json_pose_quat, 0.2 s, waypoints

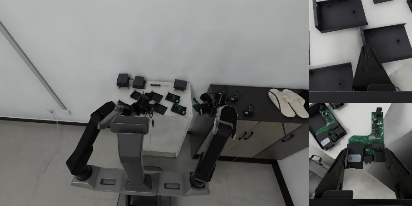R 412 -353 75, 65 40 -64, 52 -85 0, 58. L 434 -46 36, 66 -47 -59, -58 -82 0, 0. Camera -218 -93 934, 60 3 -80, 6 -100 0
{"right": {"position": [0.412, -0.353, 0.075], "rotation": [0.114, -0.873, -0.245, -0.406], "gripper": 0.058}, "left": {"position": [0.434, -0.046, 0.036], "rotation": [0.138, 0.849, -0.269, 0.432], "gripper": 0.000}}

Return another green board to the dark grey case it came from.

{"right": {"position": [0.408, -0.282, 0.076], "rotation": [0.155, -0.843, -0.334, -0.392], "gripper": 0.044}}
